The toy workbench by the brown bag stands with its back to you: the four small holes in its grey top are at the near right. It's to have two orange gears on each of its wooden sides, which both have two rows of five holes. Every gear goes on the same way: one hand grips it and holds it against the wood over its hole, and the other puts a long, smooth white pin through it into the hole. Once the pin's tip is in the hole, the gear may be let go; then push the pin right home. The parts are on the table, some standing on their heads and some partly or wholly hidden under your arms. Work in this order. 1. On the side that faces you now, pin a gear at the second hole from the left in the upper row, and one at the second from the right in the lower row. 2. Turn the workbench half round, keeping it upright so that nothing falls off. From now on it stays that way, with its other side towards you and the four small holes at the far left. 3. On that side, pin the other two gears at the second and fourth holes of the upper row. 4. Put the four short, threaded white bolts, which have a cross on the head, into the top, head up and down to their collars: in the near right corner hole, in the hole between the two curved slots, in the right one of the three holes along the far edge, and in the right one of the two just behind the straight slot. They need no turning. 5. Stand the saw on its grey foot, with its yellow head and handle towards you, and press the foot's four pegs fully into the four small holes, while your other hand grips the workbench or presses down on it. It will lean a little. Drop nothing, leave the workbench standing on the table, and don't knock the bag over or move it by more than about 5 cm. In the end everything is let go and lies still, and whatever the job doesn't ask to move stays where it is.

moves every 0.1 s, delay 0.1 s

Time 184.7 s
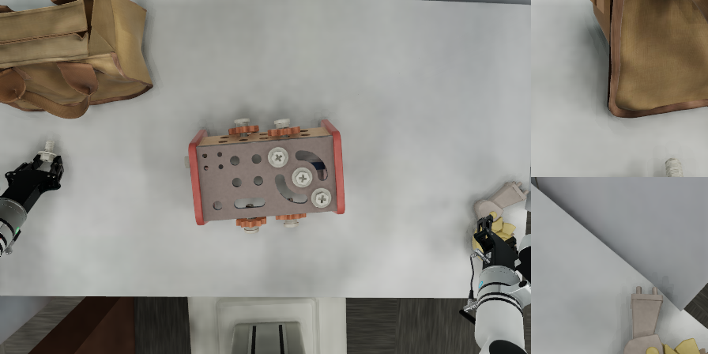C597 R607692203543585532572489432050e615597159 L400705232503588547600500495031e390592158

hold
hold
hold
R507507507502501497500 L513492500497493497490
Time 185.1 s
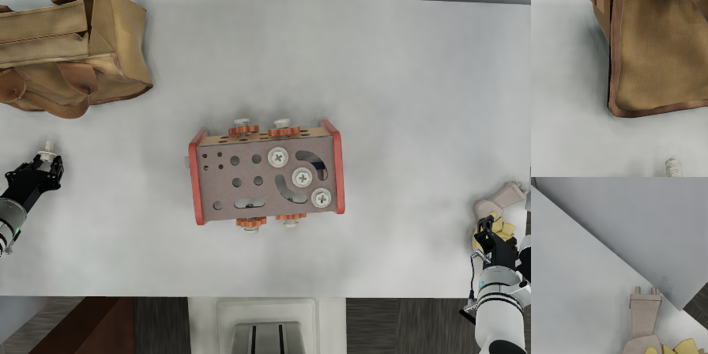C597 R607692202543585532572489431050e614597160 L400705232503588547600500495031e390592158

R513514514504502493500 L526484499495487494490
R506512511503500495500 L522485502497494497490
R503513511504500496500 L518487499496493497490
R510516514505501494500 L525484498495487494490
